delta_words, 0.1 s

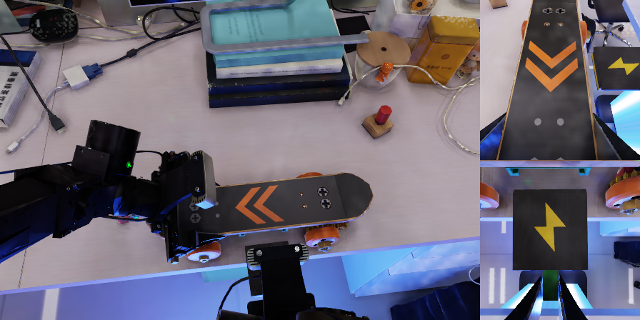R 50 547 76, -5 89 44, 99 -1 12, 14. L -40 535 214, 81 58 9, 12 -1 -99, 80. Camera 605, 0 87 49, 100 0 0

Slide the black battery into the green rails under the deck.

R left 1 up 1 away 3 tipaway 0 close 14 L right 0 close 41
